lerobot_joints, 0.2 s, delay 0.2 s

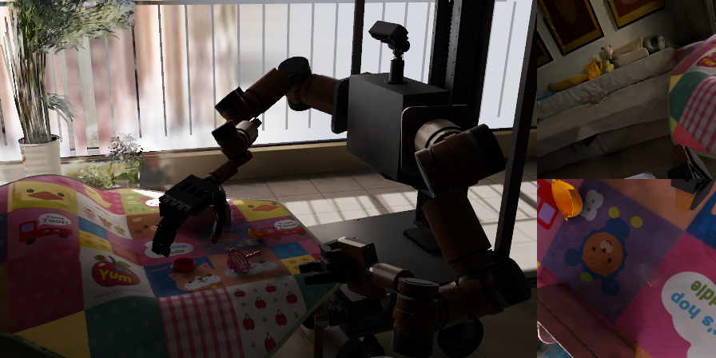R joints -25 89 40 -49 -9 35 54, 594 28 59, -16 4 -99, -98 12 16, 137, tips -94 -51 165, -172 -197 128, -148 -220 125, -37 -90 43, -19 -109 34. L joints -68 -59 -157 89 -123 -121 -22, 429 512 100, 91 2 -40, 16 -94 31, 151, tips -95 46 167, -184 208 114, -159 232 111, -37 91 42, -19 109 34. Camera 942 1615 843, -32 -88 -34, -94 34 0
{"right_j1.pos": -24.5, "right_j2.pos": 89.3, "right_j3.pos": 39.9, "right_j4.pos": -48.6, "right_j5.pos": -9.5, "right_j6.pos": 34.7, "right_j7.pos": 53.5, "right_grip.pos": 92, "right_thumb_x.pos": -93.6, "right_thumb_y.pos": -50.9, "right_thumb_z.pos": 164.7, "right_index_x.pos": -171.7, "right_index_y.pos": -196.7, "right_index_z.pos": 127.6, "right_middle_x.pos": -147.6, "right_middle_y.pos": -219.7, "right_middle_z.pos": 124.6, "right_ring_x.pos": -37.1, "right_ring_y.pos": -90.1, "right_ring_z.pos": 42.6, "right_little_x.pos": -18.9, "right_little_y.pos": -108.9, "right_little_z.pos": 34.5, "left_j1.pos": -67.5, "left_j2.pos": -58.8, "left_j3.pos": -157.0, "left_j4.pos": 89.0, "left_j5.pos": -122.5, "left_j6.pos": -121.3, "left_j7.pos": -21.8, "left_grip.pos": 100, "left_thumb_x.pos": -94.8, "left_thumb_y.pos": 46.4, "left_thumb_z.pos": 166.9, "left_index_x.pos": -183.8, "left_index_y.pos": 208.1, "left_index_z.pos": 114.4, "left_middle_x.pos": -159.4, "left_middle_y.pos": 231.5, "left_middle_z.pos": 111.0, "left_ring_x.pos": -37.1, "left_ring_y.pos": 90.6, "left_ring_z.pos": 42.4, "left_little_x.pos": -18.9, "left_little_y.pos": 109.4, "left_little_z.pos": 34.0}

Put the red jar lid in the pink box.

{"right_j1.pos": -25.7, "right_j2.pos": 91.5, "right_j3.pos": 45.1, "right_j4.pos": -44.5, "right_j5.pos": -7.3, "right_j6.pos": 31.3, "right_j7.pos": 49.4, "right_grip.pos": 91, "right_thumb_x.pos": -92.9, "right_thumb_y.pos": -51.5, "right_thumb_z.pos": 164.3, "right_index_x.pos": -172.4, "right_index_y.pos": -197.2, "right_index_z.pos": 126.9, "right_middle_x.pos": -148.1, "right_middle_y.pos": -220.2, "right_middle_z.pos": 124.0, "right_ring_x.pos": -37.3, "right_ring_y.pos": -90.1, "right_ring_z.pos": 42.1, "right_little_x.pos": -19.1, "right_little_y.pos": -109.1, "right_little_z.pos": 34.6, "left_j1.pos": -67.5, "left_j2.pos": -58.8, "left_j3.pos": -157.0, "left_j4.pos": 89.0, "left_j5.pos": -122.5, "left_j6.pos": -121.3, "left_j7.pos": -21.8, "left_grip.pos": 100, "left_thumb_x.pos": -94.3, "left_thumb_y.pos": 46.1, "left_thumb_z.pos": 167.0, "left_index_x.pos": -183.7, "left_index_y.pos": 208.0, "left_index_z.pos": 114.5, "left_middle_x.pos": -159.2, "left_middle_y.pos": 231.3, "left_middle_z.pos": 111.3, "left_ring_x.pos": -37.4, "left_ring_y.pos": 90.8, "left_ring_z.pos": 41.8, "left_little_x.pos": -19.0, "left_little_y.pos": 109.5, "left_little_z.pos": 33.8}
